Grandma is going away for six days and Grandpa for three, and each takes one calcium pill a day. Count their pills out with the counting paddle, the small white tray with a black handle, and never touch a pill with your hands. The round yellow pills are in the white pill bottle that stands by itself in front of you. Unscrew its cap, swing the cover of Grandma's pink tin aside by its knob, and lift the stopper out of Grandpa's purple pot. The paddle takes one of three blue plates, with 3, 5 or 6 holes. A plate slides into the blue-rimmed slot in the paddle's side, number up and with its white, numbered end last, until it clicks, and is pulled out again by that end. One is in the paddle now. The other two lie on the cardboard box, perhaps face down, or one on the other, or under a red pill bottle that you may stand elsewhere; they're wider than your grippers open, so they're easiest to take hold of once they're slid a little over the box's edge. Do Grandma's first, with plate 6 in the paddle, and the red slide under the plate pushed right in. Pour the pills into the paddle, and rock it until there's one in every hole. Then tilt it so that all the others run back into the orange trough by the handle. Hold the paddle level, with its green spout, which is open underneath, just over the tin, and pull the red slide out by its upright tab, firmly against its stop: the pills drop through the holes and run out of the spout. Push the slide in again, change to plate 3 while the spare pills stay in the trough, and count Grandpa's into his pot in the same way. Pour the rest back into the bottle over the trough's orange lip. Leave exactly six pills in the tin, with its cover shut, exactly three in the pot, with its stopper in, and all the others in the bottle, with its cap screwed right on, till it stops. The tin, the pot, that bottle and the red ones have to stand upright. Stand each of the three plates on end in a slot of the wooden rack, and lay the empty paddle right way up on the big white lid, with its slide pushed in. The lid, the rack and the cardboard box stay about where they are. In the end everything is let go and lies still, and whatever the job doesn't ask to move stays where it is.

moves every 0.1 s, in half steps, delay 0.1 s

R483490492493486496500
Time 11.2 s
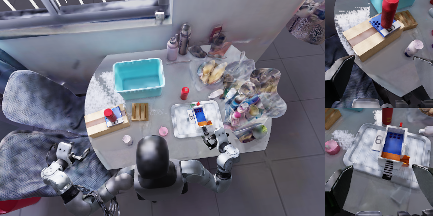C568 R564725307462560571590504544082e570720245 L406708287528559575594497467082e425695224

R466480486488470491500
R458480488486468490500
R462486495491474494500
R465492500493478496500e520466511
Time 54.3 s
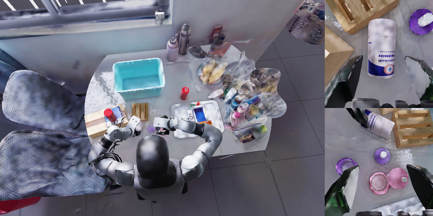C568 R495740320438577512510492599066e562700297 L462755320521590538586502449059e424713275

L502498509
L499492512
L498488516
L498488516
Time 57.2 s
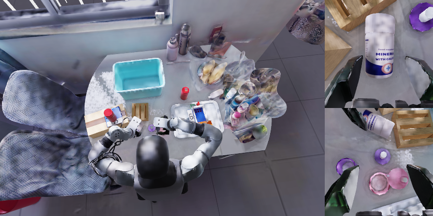C568 R495740320438577512510493599066e562700297 L463757318519592535586502449059e424712275

L499486512
L499486514
L499486514
L499488514
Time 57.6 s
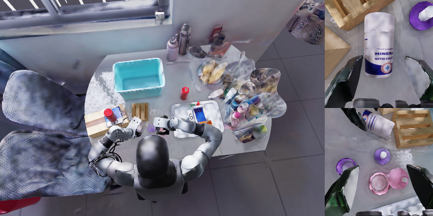C568 R495740320438577512510493599066e562700297 L463757318519592535586502448059e424712276

L499488514
L499486514505498497500
L499486514507498498500
L496486516506498499500
L496486517506498499500
L496486517506498499500
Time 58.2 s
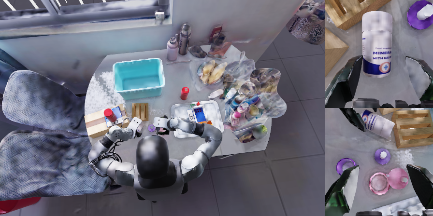C568 R495740320438577512510493599066e562700297 L463757318520592534585501448059e424712276

L496486517506498499500
L496486517508496500500
L496486517508496500500
L496484517508496500500
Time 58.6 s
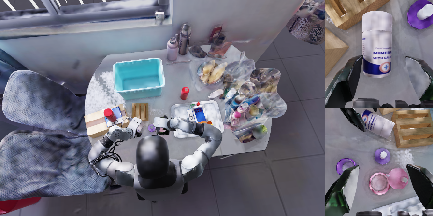C568 R495740320438577512510493599066e562700297 L463757318520592534585501448059e424712276

L498484518506498499500
L498484518506498499500
L496484517506498499500
L496486516506498499500
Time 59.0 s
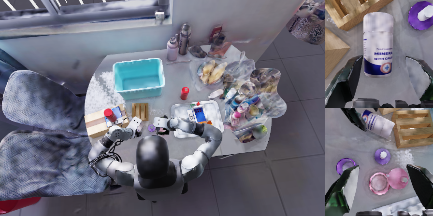C568 R495740320438577512510493599066e562700297 L463757318520592534585501448059e424712276

L496486516506496499500
L496486516506496499500
L496486516506496499500
L498486516507498498500
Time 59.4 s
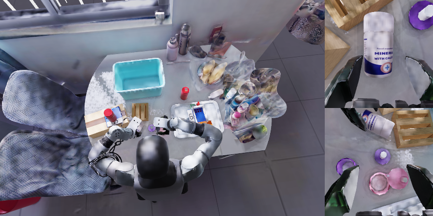C568 R495740320438577512510493599066e562700297 L463757318519592534585502448059e424712276

L498486516507498498500
L498486516506498499500
L496486517506496499500
L496486516506496499500
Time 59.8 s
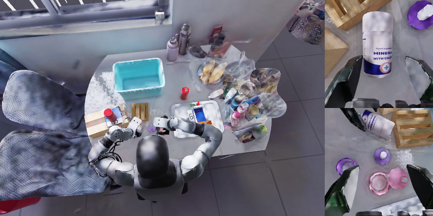C568 R495740320438577512510493599066e562700297 L463757318520592534585501448059e424712276

L498486516506496499500
L499486514506498499500
L499486514505498497500
L501486515505498497500
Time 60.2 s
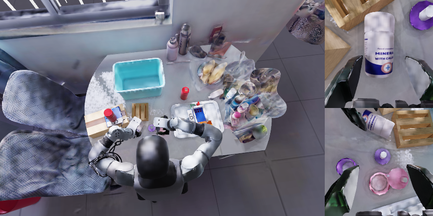C568 R495740320438577512510493599066e562700297 L463757318519592535585502448059e424712276

L498486516506498499500
L497488514506498501500
L500490508
L500490508
